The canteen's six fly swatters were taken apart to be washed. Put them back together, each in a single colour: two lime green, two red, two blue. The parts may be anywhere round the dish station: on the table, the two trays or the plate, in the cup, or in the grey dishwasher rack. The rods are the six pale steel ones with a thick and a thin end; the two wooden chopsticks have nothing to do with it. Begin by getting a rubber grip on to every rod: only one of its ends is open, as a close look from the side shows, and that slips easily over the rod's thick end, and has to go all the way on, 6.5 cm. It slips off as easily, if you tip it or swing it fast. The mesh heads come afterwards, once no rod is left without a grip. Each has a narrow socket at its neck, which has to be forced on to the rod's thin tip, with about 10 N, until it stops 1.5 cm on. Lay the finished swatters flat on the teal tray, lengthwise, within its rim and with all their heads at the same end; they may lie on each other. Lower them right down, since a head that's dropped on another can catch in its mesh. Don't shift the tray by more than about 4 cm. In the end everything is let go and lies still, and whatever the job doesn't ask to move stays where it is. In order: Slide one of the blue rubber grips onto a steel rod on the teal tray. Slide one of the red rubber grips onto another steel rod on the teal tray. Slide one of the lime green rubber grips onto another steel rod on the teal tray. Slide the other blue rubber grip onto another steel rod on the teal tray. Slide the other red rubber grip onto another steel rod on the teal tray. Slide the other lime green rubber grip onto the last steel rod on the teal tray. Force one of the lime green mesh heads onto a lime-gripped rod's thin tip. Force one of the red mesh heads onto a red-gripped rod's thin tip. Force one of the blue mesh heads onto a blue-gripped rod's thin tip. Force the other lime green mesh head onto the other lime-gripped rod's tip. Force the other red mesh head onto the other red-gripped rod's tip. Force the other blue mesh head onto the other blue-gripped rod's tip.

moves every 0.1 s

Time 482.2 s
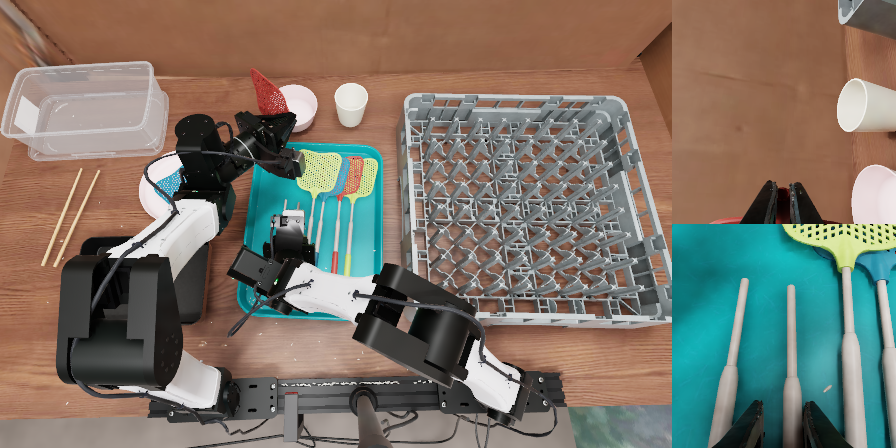C571 R479697315503567574600501495018 L483646354568516571504597474008

R508511497498500498500
R508511497498500497500
R508511497498500497500
R508511497498500498500
R508511496498500498500
R507511496497500497500
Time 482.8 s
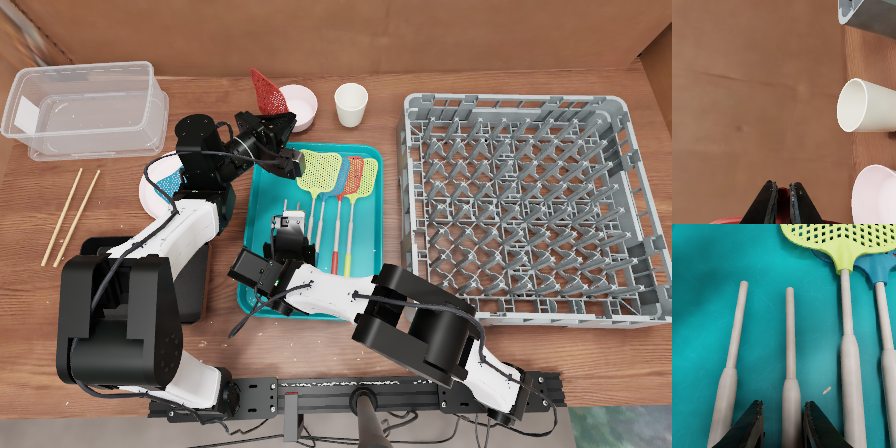C571 R479697315503565575600501495018 L483646354568516571504597474008

R507511496496500497500
R506510496496499498496
R505510496497499498500
R504510496497499498484
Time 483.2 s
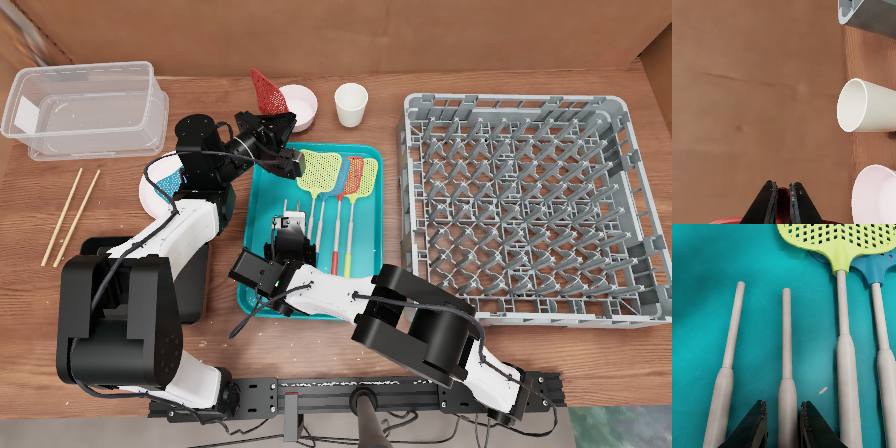C571 R480697315504565576600500494012 L483646354568516571504597474008

R503510495496499499486
R501510495495499500492
R500510495495498500493
R500509495496498500493
R500509495496498500492
R501510495495498499492
R501510495495498499492
R501509495495498499492
R500509495495498500492
R500509495495498500492
R500509495495498500492
R500509495495498500492
R500509495495498500492
R500509495495498500492
R500509495495498500492
R500509495495498500492
R495496499495498500492
R490483503495498500492
